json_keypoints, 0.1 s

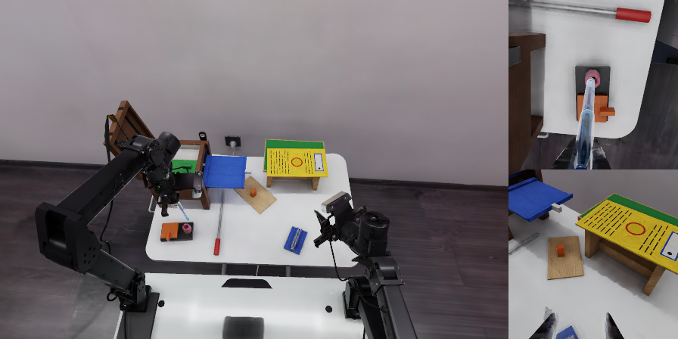R 218 -210 226, 76 51 -40, 58 -82 5, 30. L 245 211 215, -1 -11 -99, -99 -10 2, 10. Camera -185 -49 1007, 57 4 -82, 3 -100 -2
{"right": {"points": [126.2, -271.8, 273.5, 203.3, -190.0, 224.8, 231.8, -230.5, 227.2]}, "left": {"points": [246.5, 224.1, 333.9, 229.7, 209.7, 214.9, 260.0, 212.8, 214.2]}}

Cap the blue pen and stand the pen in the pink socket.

{"right": {"points": [113.0, -289.4, 288.7, 200.7, -234.9, 222.7, 215.8, -282.7, 222.3]}, "left": {"points": [244.2, 225.5, 320.1, 235.4, 221.8, 200.1, 255.4, 221.8, 200.3]}}
